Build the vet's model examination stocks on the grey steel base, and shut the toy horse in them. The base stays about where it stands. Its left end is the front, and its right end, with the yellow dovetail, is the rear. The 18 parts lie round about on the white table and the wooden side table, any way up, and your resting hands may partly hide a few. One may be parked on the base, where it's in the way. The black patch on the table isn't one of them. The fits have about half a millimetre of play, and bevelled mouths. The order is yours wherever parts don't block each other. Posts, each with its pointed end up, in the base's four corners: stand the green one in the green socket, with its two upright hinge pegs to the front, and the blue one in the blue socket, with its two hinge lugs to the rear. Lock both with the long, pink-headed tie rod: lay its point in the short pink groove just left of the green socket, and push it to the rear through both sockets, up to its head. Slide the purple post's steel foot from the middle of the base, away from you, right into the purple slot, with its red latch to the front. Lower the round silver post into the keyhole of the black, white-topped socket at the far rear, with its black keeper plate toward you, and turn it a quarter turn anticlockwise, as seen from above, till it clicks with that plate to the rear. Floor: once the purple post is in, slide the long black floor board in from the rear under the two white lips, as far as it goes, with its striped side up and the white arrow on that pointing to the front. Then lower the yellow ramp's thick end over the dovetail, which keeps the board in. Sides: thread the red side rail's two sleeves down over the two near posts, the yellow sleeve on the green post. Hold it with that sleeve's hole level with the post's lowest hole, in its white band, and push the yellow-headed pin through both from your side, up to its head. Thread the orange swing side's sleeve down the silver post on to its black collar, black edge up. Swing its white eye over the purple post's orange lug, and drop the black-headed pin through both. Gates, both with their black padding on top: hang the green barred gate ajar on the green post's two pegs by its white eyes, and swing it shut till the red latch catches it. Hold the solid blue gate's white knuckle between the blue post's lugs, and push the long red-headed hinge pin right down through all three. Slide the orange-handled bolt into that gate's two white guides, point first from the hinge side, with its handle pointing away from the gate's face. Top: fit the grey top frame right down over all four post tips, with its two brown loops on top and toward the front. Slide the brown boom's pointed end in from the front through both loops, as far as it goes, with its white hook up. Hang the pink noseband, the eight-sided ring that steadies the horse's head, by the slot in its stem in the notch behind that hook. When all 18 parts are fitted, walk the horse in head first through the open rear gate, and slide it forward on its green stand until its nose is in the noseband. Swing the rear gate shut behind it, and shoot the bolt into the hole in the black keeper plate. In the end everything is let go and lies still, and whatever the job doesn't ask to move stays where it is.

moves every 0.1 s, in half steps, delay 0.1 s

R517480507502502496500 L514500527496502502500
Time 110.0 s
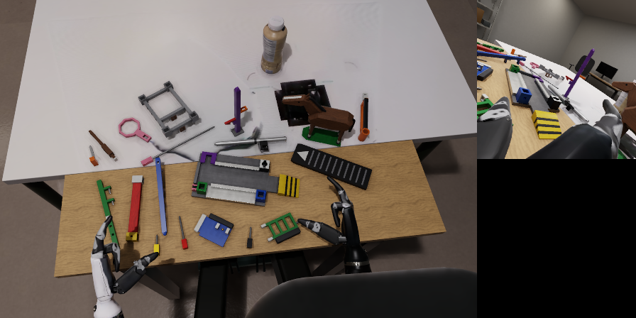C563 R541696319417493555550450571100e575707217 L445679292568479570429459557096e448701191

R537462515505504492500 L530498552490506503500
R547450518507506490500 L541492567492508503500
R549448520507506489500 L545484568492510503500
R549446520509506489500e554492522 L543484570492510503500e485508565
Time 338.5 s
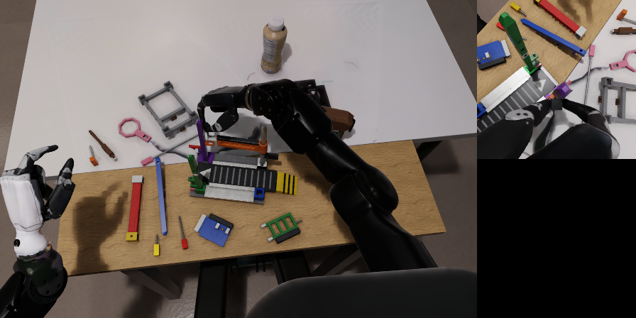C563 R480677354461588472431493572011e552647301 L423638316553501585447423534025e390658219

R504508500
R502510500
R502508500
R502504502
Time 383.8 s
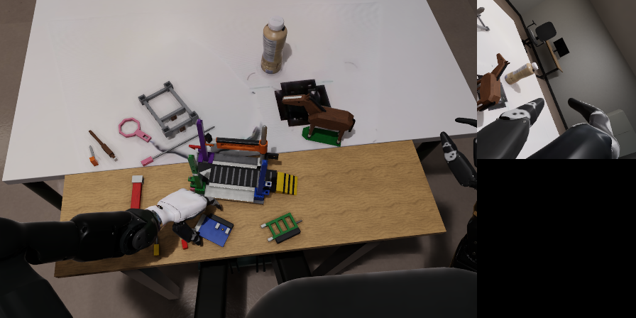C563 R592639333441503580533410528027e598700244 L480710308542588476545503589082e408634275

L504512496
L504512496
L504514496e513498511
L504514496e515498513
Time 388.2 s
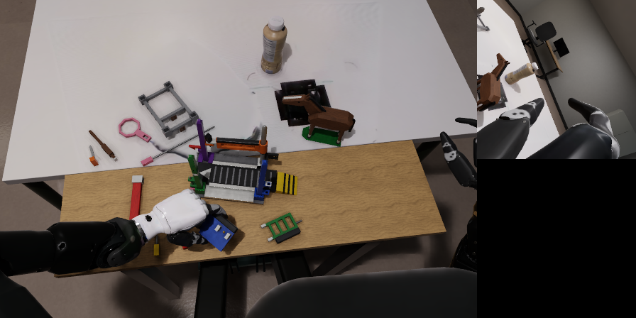C563 R592639333441503580533410528027e598700244 L486687300559580491563460566059e402626269

L511462509531512490490
L515460513533512493490
L517460517535510493490
L516462521535508493490
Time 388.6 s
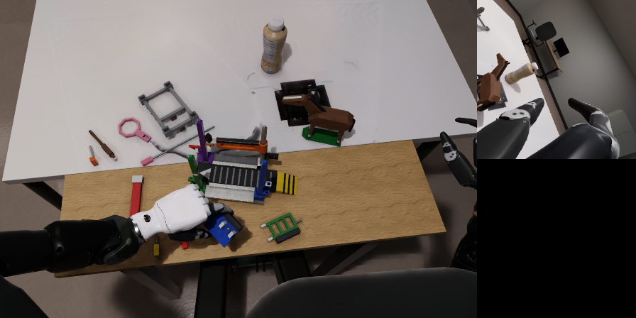C563 R592639333441503580533410528027e598700244 L488680302563577503565445552059e401626269

L517464519535508493490
L517468517537506493490e498518498
L517470515537506493490e498524498
L515476511535504493490
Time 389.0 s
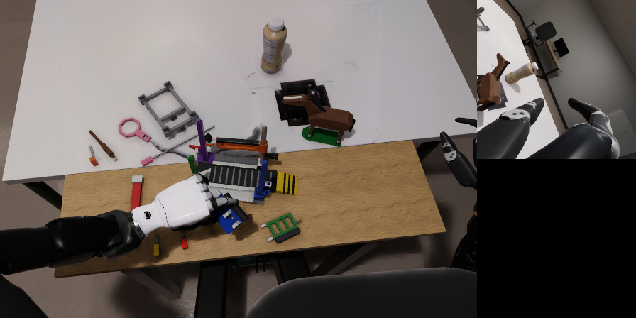C563 R592639333441503580533410528027e598700244 L491672306568570521564429529059e402628269

L513478511535502493490
L513482509535500493490
L513484507535498493490
L514486505535498493490e497550486
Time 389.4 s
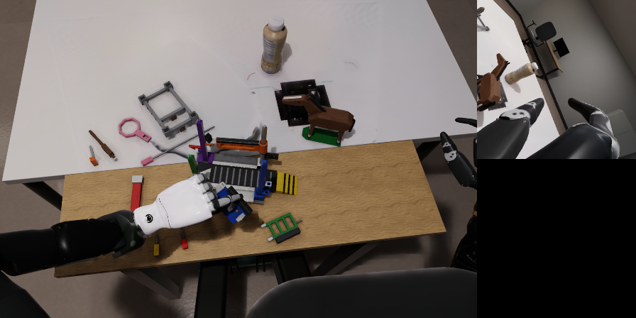C563 R592639333441503580533410528027e598700244 L493668307571559539561421509059e401634268

L512486503535496493490e494558479
L506492502533490493490
L504494498533490495490
L506492496532490497490
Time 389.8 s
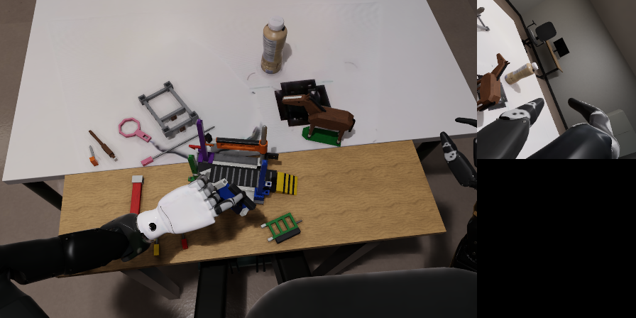C563 R592639333441503580533410528027e598700244 L494666308570546554559419493059e401642265

L506490496532488497490e495578458
L498490498528484498490
L494494496524480498490
L488490499524476500490e499576442
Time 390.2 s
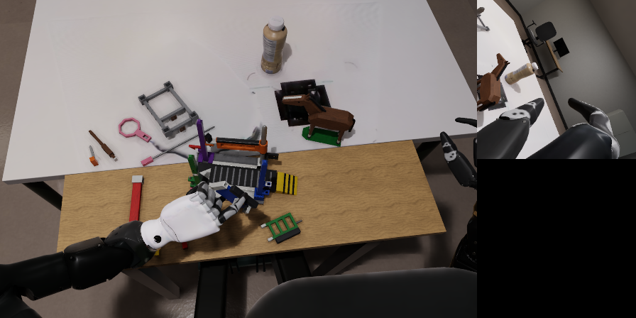C563 R592639333441503580533410528028e598700244 L494662308562530572562425478059e400654257

L484488501522474502490
L478488500518470503490
L476484502518470503490e504552450
L484490501510482499490
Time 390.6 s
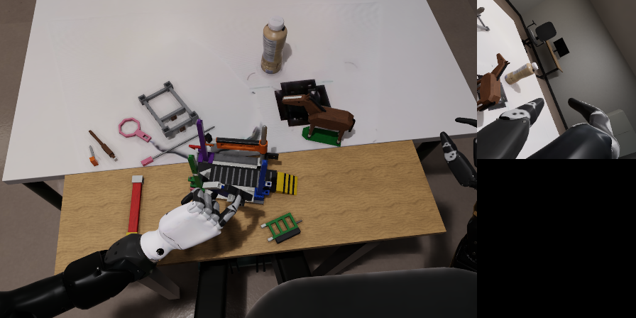C563 R592639333441503580533410528028e598700244 L490659308546520586569430480059e400662249

L494502498500494496490
hold
hold
hold
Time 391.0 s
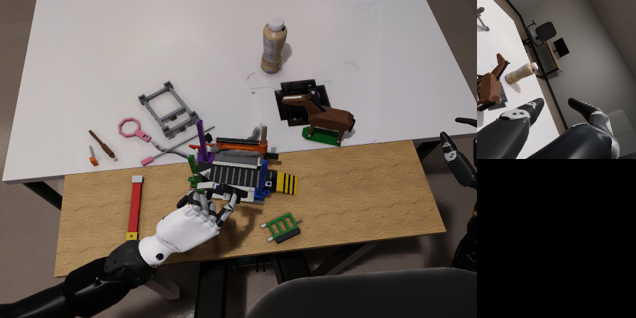C563 R592639333440502580534410528028e597700244 L489659308545520587568429481059e400665247

R474486498502492506506
R446474494503484512506
R433468491503482514500
R431466491503480516500
R429464488505478516500
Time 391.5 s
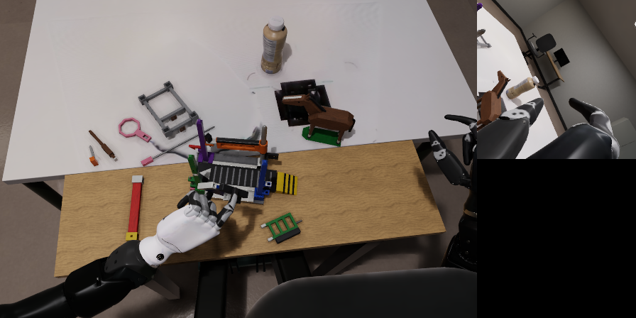C563 R581634331432496573539413531029e593700247 L489659308545520587568429481059e401666247

R435466489505478512500
R435466487505476512500
R435462485505476514500
R443468486503478512500
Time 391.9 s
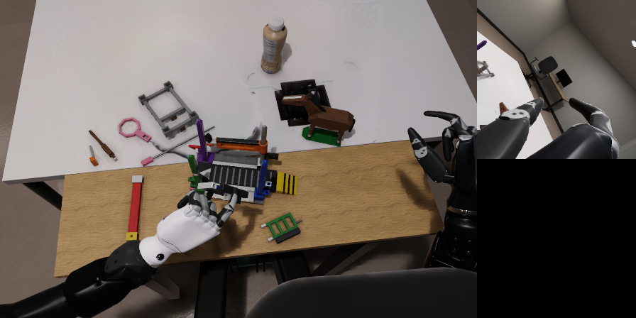C563 R569628328422488561541416535029e588700252 L489659308545520587568429481059e401666247

R441468485503476510500
R435466483503472512500
R447470486503478510500
R445472486501476510500
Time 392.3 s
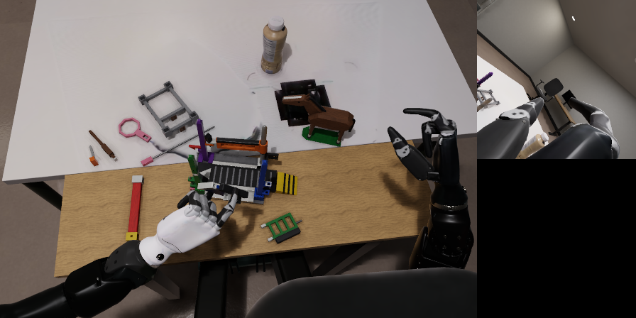C563 R558623325414481548541419541029e583700256 L489659308545520587568429481059e401666247

R437472485499470514500
R431478483495468514500
R433486483491468513500
R437496479485468513500
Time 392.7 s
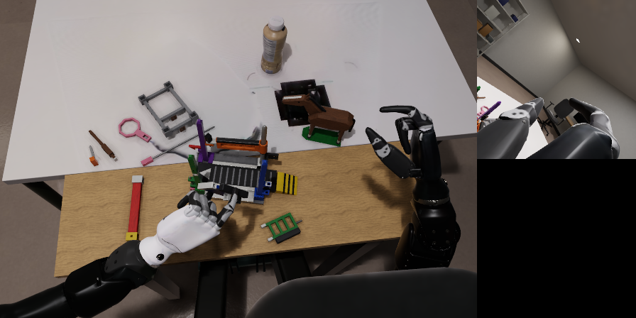C563 R546620322408476531538425554029e576699259 L489659308545520587568429481059e401666247

R440502477483470513500
R442508473483470513500
R444512470481470513500
R449514464479470510500
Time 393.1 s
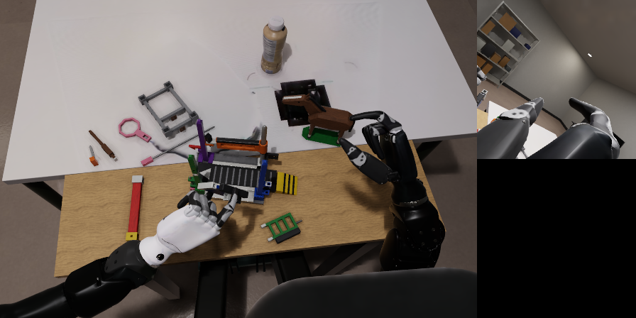C563 R537621318406471517532435569029e576699259 L489659308545520587568429481059e401666247

R449516460479470510500e643484491
R452550472478476496500
R454556478478478500500
R455558486477480510500e499514466
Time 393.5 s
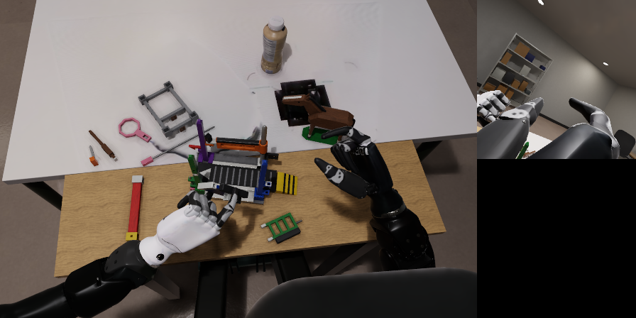C563 R527626311406466504522448582029e587699256 L489659308545520587568429481059e401666247

R456562497477484512500e499514466
R466560503479490508500
R468560503481494509500
R466564503481494511500e489514465
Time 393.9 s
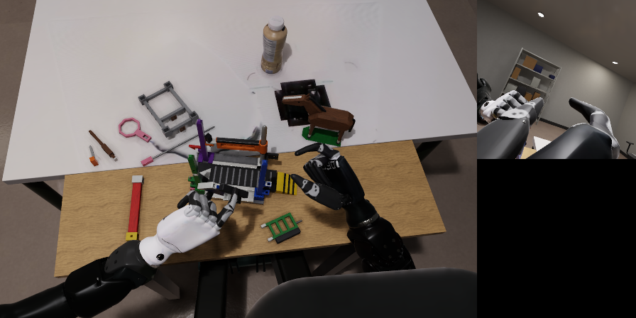C563 R519636311408460500518460590030e585702250 L489659308545520587568429481059e401666247

R464566503481494511500e492512469
R466568499483496507495
R468568498486498505495
R468564496488498505500
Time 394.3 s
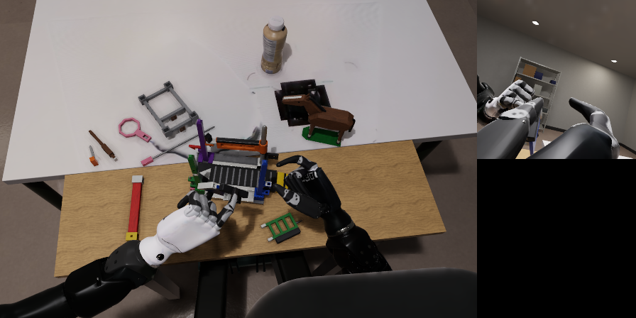C563 R513649311411455502517471594030e582704244 L489659308545520587568429481059e401666247

R478542494490498505500
R481532492492498503500
R483528491
R481530490496498502500
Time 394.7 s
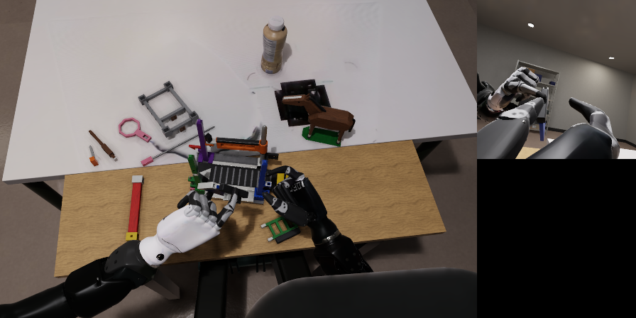C563 R509656310412453504517476596029e578706238 L489659308545520587568429481059e401666247

R485526493
R487520493496498502500
R488516495
R490514495
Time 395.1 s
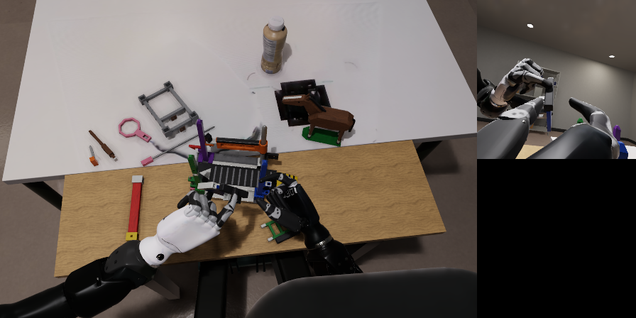C563 R507660309412453504516478596029e577706236 L489659308545520587568429481059e401666247

R490514495498500502500
R490514493
R490512495
R494508498
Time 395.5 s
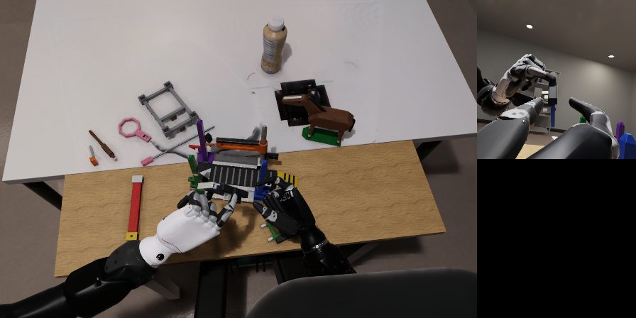C563 R506662308412452505517479596029e576707235 L489659308545520587568429481059e401666247

R496502498
hold
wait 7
R488496499
R478492500
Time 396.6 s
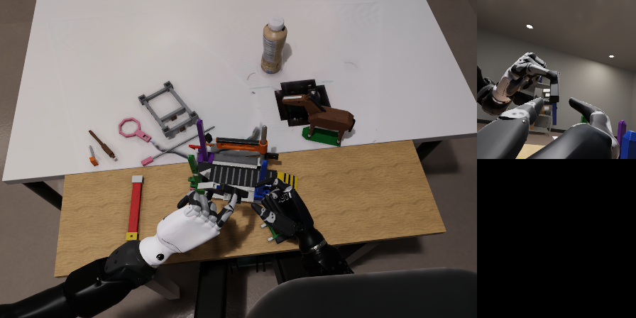C563 R504662307412452504516479596029e574707234 L489659308545520587568429481059e401666247

R474490500
R480490504
R484492505
R486492505
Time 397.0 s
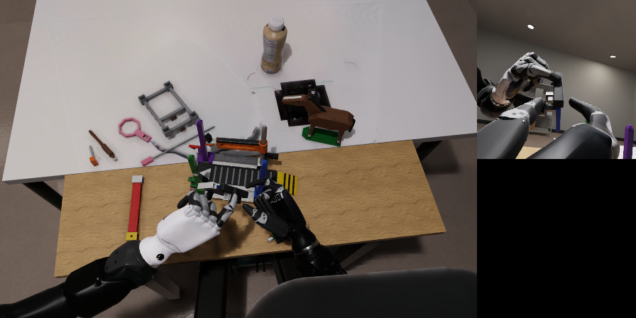C563 R501661307412452504516479596029e571707235 L489659308545520587568429481059e401666247

R486492505
R488492505
R488492503
R492494503498500500472
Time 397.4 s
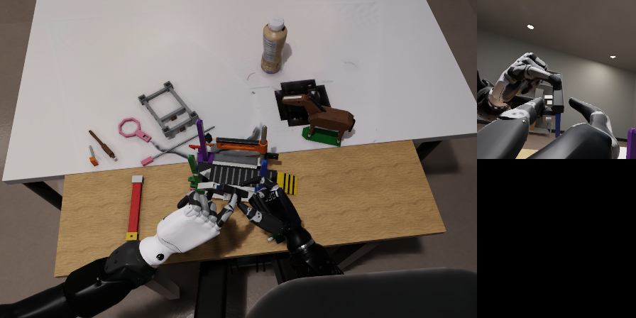C563 R498660308412452504516479596029e570707236 L489659308545520587568429481059e401666246

R498496504498500500472
R500498504500500500492
R500498502500500500492
R500498502500500500492
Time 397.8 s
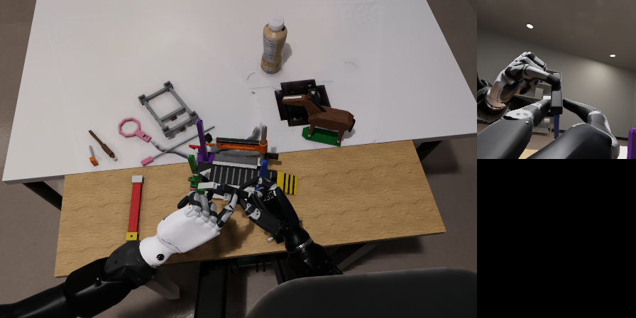C563 R497660308412452504516479597012e569707236 L489659308545520587568429481059e401666246

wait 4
L502500500500500502526
L502502500500500502526
L500502500500500500519
L500500500500500500505
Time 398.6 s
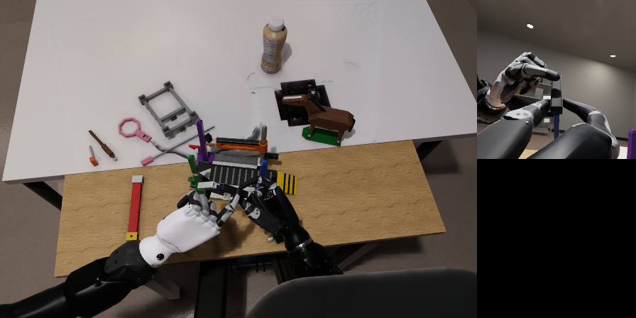C563 R497659308412452504516479596012e569707237 L489659308544520587568429481075e401666246

hold
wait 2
L493498487
L488496477
L486496475
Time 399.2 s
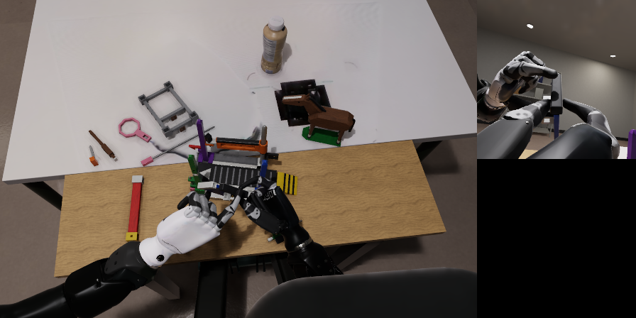C563 R497659308412452504516479597012e569707237 L489659306545520587568429481076e400666245

L489498487e501522464
L491498491e505532462
L489498487
L491498485
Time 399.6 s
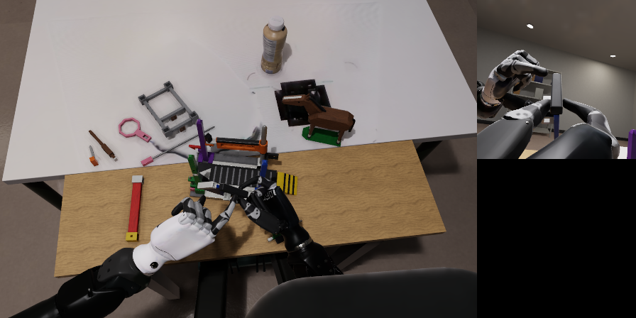C563 R497659308412452504516479597012e569707237 L487658303544520587568429482076e399669239

L491498485e502518470
L491496485e505524464
L491498487
L497500492
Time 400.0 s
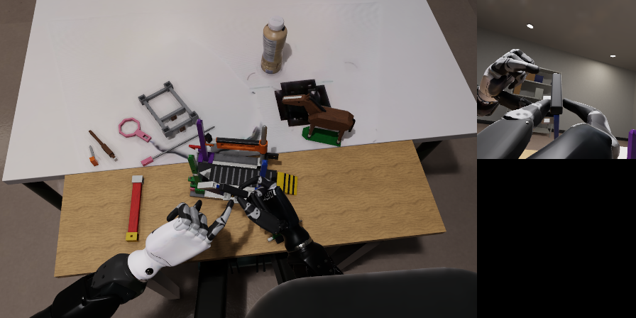C563 R497659308412452504516479597012e569707237 L485658301544520587569430482076e400671235

Le503508490
hold
hold
hold
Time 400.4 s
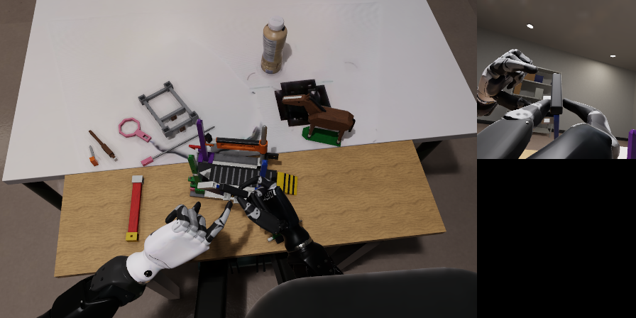C563 R497659308412452504516479597012e570707236 L485658301544520588569430482076e400672233

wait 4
R516524495497500490492 L494488500494498494500
R533550493493498481492 L490478501487494485500
R545564491492498477492 L486472503485492483500e514524479
R547568490492494475492 L484474503487492481500e518532475
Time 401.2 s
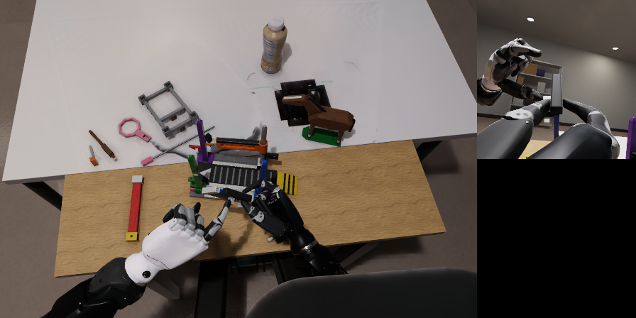C563 R501667307408460505513482597012e576707235 L484654301544523587564424488076e400673232

R547566488492490475492 L484476501486492479500
R547566488492490475492 L484480501485494481500
R555560492492492477492 L480476500487494481500e516524479
R560556497490494479492 L478476502487492481500e522530478
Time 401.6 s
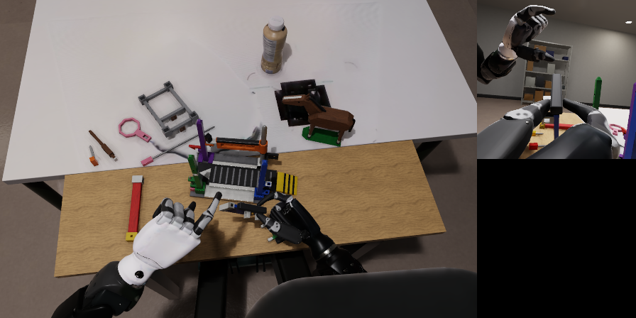C563 R511680305403476500503488599012e591704233 L480649301543525587552414499076e403677228

R562552501490498477492 L478478500488492479500
R566548507490500477492e578470502 L476480500488494479500
R567540513490502479492e578466508 L472478502490492477500
R567540519490504477492 L470478504492492479500e524528478
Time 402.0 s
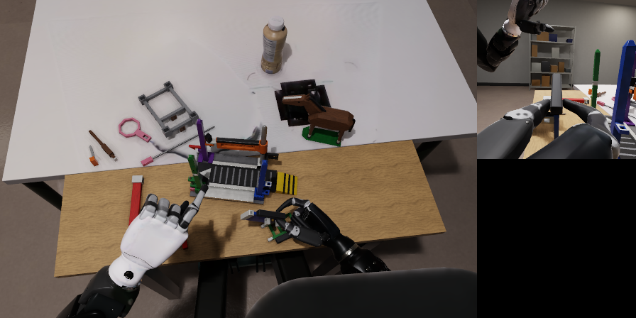C563 R522689306401489501501496600012e603700233 L476644301544525586538408508076e406682225

R557536537494504479492 L466480503492492479500e530534474
R550530552497504484492 L459480505494490475500
R546528558497504484492 L459480505494490477500
R539520563499504486492e532468555 L457480509494490477500
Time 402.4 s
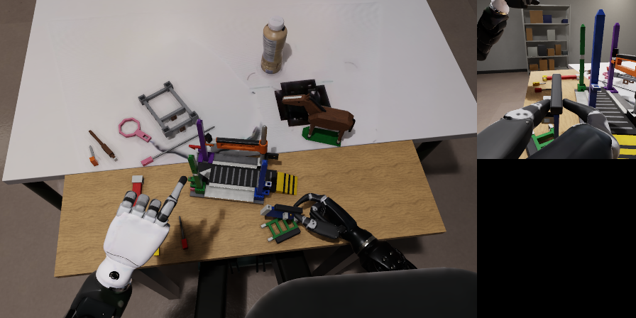C563 R530696313400499504504500600012e610695237 L469641302543523587525404513076e410685222

R537514569501504488492e527466560 L457480511494490477500e531528488
R536510573503504486492 L455480513494490477500e539534491
R520500548505502490492 L449476516492490471500
R507492519 L440474521490490469500
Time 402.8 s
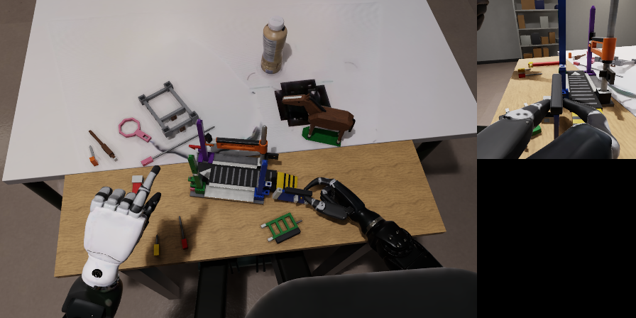C563 R537700325400507507507501600012e613692245 L461636303542520589507402518076e414689221

R500494504 L438472527491490467500e529520518
L442472530491492467500e538524529
Re513486511 L446474530491498465500
R498496500e515484513 L447478532491500465500
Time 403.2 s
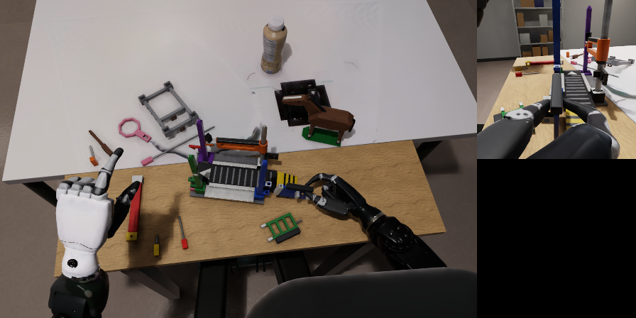C563 R536699325400506505505500600012e613691247 L450631308544516588484405526076e419692224

R504496502 L441490534489502467500e528512530
R504496502 L439500533489504467500e530516524
L432512527493504465500
L434520521496504472500
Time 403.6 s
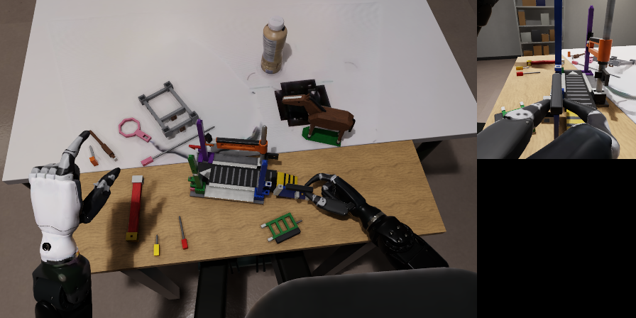C563 R537699325400507505505499600012e615689248 L439631314551512585464413533076e422694227

L445520516496502480500
Re511488511 L455520511497500484500
Re511486511 L464516503499500488500e511508493
L468518501499500488500
